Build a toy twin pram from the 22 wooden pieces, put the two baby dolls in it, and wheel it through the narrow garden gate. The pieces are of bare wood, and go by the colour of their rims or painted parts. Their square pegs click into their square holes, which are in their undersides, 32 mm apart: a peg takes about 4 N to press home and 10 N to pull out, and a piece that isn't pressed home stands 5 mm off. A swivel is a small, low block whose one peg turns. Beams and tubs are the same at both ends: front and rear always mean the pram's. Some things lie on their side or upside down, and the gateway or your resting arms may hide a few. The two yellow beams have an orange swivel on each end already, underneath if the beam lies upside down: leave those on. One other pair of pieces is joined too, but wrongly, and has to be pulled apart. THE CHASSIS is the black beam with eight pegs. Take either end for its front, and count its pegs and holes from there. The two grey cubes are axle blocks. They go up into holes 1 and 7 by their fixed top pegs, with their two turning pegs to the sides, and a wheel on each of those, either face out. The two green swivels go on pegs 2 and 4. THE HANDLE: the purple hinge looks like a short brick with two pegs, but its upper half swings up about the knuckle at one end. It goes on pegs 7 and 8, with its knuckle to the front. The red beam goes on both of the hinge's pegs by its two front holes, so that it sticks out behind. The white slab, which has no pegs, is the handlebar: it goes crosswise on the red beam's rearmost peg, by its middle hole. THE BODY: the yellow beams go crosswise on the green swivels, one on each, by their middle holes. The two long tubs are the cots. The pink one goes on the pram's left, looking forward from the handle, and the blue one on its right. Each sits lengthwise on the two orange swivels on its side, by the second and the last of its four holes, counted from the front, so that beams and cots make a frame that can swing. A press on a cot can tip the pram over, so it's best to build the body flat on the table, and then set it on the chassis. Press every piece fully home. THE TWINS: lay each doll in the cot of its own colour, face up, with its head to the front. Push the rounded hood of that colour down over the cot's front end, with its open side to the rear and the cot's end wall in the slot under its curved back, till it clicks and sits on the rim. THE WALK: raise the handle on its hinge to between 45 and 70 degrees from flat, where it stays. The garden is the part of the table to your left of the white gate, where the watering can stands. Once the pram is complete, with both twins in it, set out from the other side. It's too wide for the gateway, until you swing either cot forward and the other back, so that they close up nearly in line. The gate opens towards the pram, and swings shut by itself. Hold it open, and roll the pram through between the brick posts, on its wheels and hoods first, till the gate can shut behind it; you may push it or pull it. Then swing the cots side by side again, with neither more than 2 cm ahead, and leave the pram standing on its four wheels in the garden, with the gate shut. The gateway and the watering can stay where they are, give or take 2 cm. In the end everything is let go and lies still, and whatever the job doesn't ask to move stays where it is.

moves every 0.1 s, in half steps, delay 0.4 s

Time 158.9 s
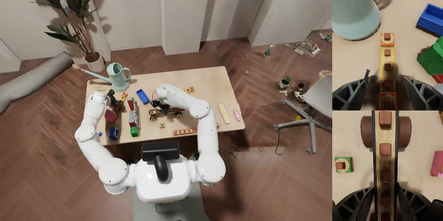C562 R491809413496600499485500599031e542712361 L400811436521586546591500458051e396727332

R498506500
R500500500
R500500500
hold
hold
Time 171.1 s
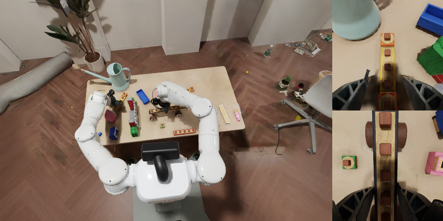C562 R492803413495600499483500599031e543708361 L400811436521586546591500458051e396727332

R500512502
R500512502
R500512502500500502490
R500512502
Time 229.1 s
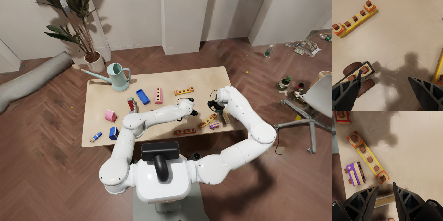C562 R578791408495599516497484599022e603705326 L529799410514590542591505459071e450730350

R465512536507522509500 L434498531504478502500
R465512536507522509500 L434498531504478500500
R467512536507524509500 L432498531506476500500
R465512534507522509500 L432500531506476500500
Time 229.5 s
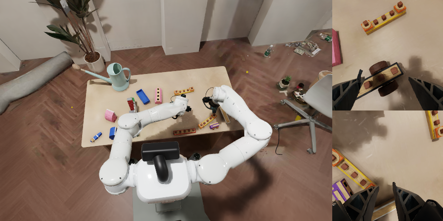C562 R572792415494597523513478597022e601707329 L517798416506589545596507473071e445730350

R465514536507522509500 L434500531506478500500
R465514536507522511500 L429500533506476502500
R465514536507520511500 L427502533506476502500
R467514534507520511500 L429504533508476501500e480514493
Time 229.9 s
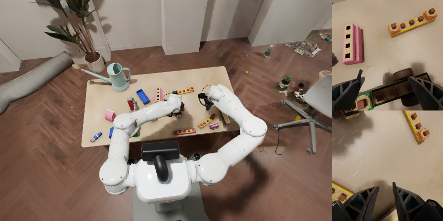C562 R564794424492595531532473591022e597710334 L502797423496587549599509492071e439730350

R465514534507522513500 L427504533510476501500e478514492
R465514534507522513500 L430504531508478501500
R465514534507520513500 L429504533508478501500
R463514533507520513500 L429506533510476499500
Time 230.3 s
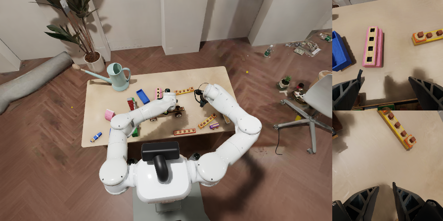C562 R558796432490592538548471583022e593714338 L488797430487585552599510508071e435731350

R465516534507522513500 L430508531510478499500
R463516533505520514500 L428510531510478501500
R463516533505520514500 L428512531512478501500
R465514536507520515500 L430514531512478499500
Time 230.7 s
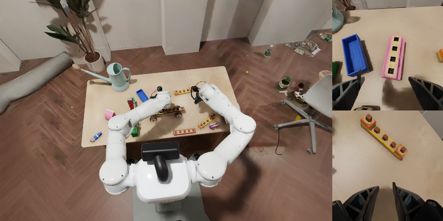C562 R551798439489588546563471572022e589720341 L475798436479581555597509525071e432733349

R461514535507520517500 L430518531512478499500
R463514535507520517500 L430522531512478501500
R463514533505518516500 L434524527510480501500
R457516541507522521500 L461540515510484499500
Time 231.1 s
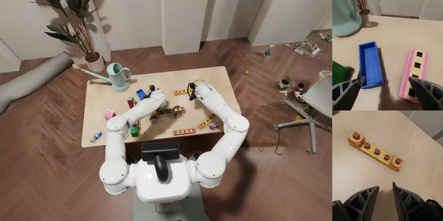C562 R546799446488585551574474562022e584725344 L463800442472577557593506537071e431734348

R452516549508526523500 L479552507510486499500e535534489
R464516527505516514500 L496542500504492500500e531528490
R470518522505512514500 L498518498
R476518528505516516500
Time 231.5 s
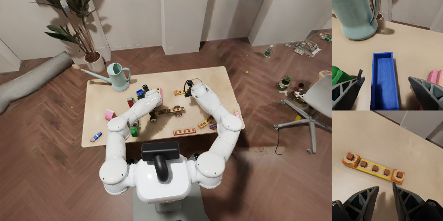C562 R539801454486580558585480548022e577730347 L450804448464572559586502551071e432736347

R472522526503516514500
R477516518503510510500
R487518509503506508500
R496522502501506508500
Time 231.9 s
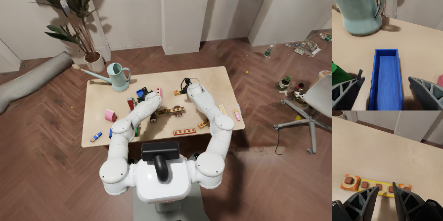C562 R532804462484575564593490534022e567735350 L449811448461571559584500555071e436740346

R496524498500506506500
R496520500500506504500
R496518502502504504500
R498516500502504506500
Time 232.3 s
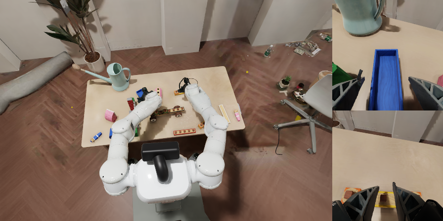C562 R529807465483572567596496528022e562738351 L449811448461571559584500555071e436740346

R498518498500504506500
R498514500
R498508500
hold
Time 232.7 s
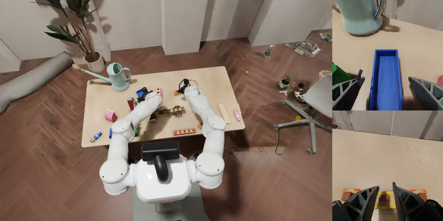C562 R528810466483571568597498526022e560739351 L449810448461571559584500555071e436740346

hold
hold
hold
R500510500
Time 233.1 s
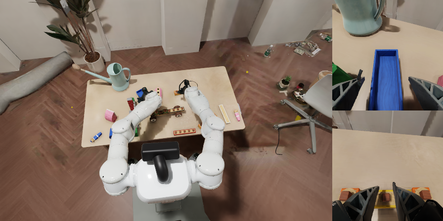C562 R528812466483571568597500524022e558740351 L448810448461571559584500555071e436740346

R500520500
R500522498
R500520496
R500516498
R500518498
R500518498
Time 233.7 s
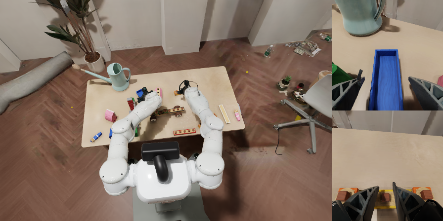C562 R528815466483571569597500524022e556741351 L448810448461571559584500555071e436740346

R500516498
R500510500500500500478
R498504500500500500478
R500500498500500500487
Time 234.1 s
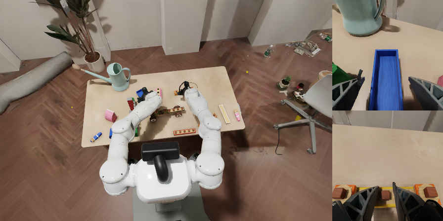C562 R529817466483571569597500524022e554741351 L448810448461571559584500555071e436740346

R500500498500500500487
R500502498500500500487
hold
hold
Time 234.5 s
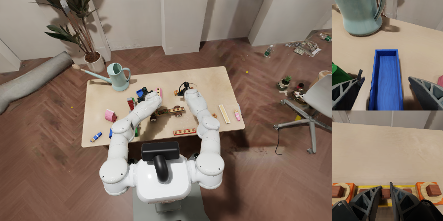C562 R528819466483571569597500524013e553741351 L448810448461571559584500555071e436740346

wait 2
R502468496500496500490
R505434492498492500490
R524414470500488500490
R538414445502484500490
R547442433502484500490
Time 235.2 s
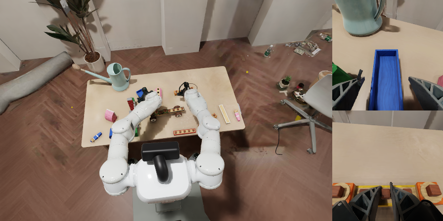C562 R528818465482571568597500525013e558741350 L448810448461571559584500555071e436740346

R547464437500488498490
R541476437498488500490
R525482464500494500490e541498467
R529490462500494500490e537500463
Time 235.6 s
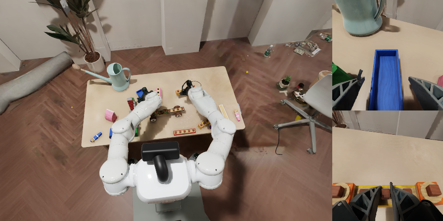C562 R532804457476571566594500533013e574738345 L448810448461571559584500555071e436740346

R526494446500490502490
R543496435500490498490
R529496462500494498490
R525500462500492500490
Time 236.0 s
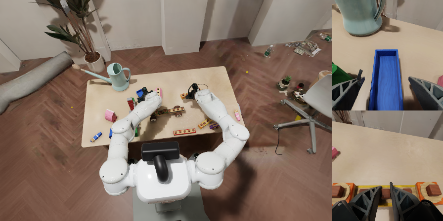C562 R539799446471572564592501540013e588736335 L448810448461571559584500555071e436740346

R528502448502490500490
R545506435500490498490
R527506458500492500490
R527510460500492500490
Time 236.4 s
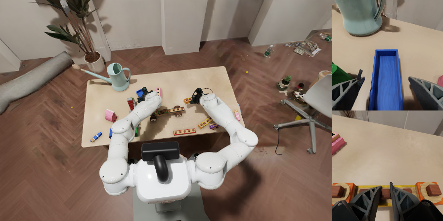C562 R544799436467572562589501546013e596733327 L448810448461571559584500555071e436740346

R528516448500490500490
R541522435500490498490
R525514460500494498490
R520526467498494500490
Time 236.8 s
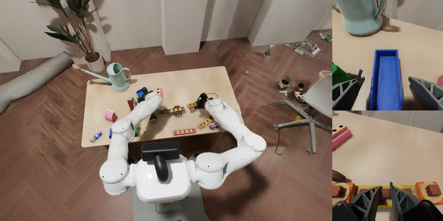C562 R550800427463571560586501551013e603729319 L448810448461571559584500555071e436740346

R516532469500490502490
R525542466500492500490
R522534474500494498490
R513522481
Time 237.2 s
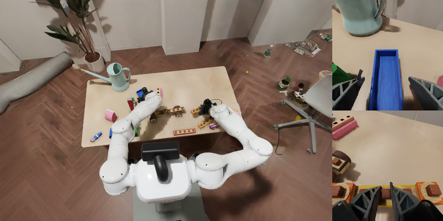C562 R555803418460571558583500556013e606726313 L448810448461571559584500555071e436740346

R507518492
R502518500
R500520500e494520500
R498518500e494518500
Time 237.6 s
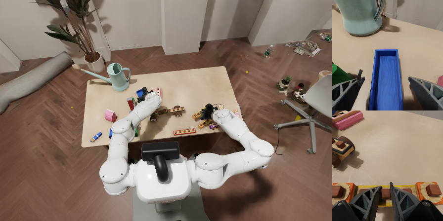C562 R558810413457571556580500560013e607726311 L448810448461571559584500555071e436740346

R498518498500498502490
R498516500
R500516502
R498512500
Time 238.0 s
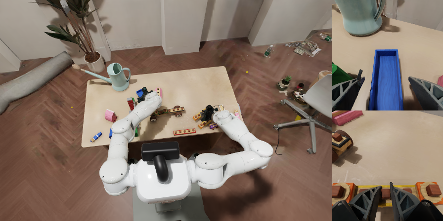C562 R559814412458571557580500560013e606728311 L448810448461571559584500555071e436740346

R498506500
hold
hold
hold
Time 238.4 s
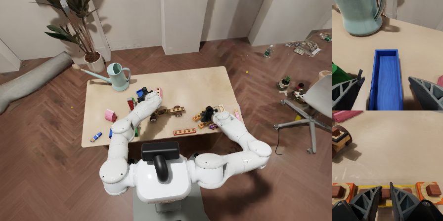C562 R559817412457571556579500561013e606729312 L448810448461571559584500555071e436740346

R504500504
R510500507
R513500509502502500490
R510500507
R504504502
R500506502
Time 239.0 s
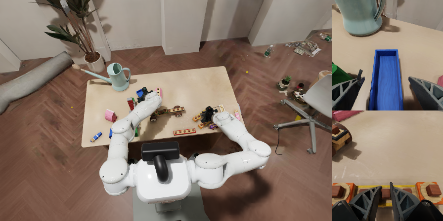C562 R560817412457571556579500561013e606730312 L448810448461571559584500555071e436740346

R498508500
R500506500
R500504500
hold
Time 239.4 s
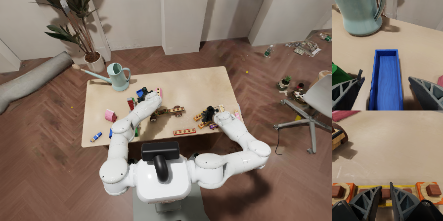C562 R561817413457570557580500560013e605730312 L448810448461571559584500555071e436740346

hold
hold
hold
hold
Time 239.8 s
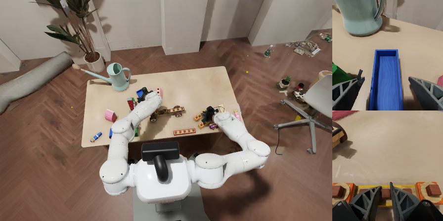C562 R561818413457570557580500560013e605731312 L448810448461571559584500555071e436740346

hold
hold
hold
R500502500
hold
R500504500
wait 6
R500502500500500500516
R500502500500500500516
R500500498500500500513
hold
hold
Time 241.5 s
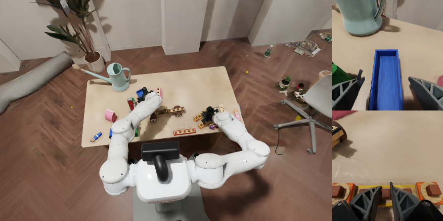C562 R561819414457570557580500560014e605731312 L448810448461571559584500555071e436740346

hold
hold
hold
hold
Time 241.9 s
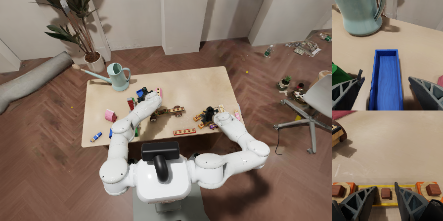C562 R561819413457570557580500560028e605731312 L448810448461571559584500555071e436740346

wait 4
R500500500500500500472
R500500502500500500472
R500500502500500500484
R500500500500500500487
R500500500500500500487
R500500500500500500487
hold
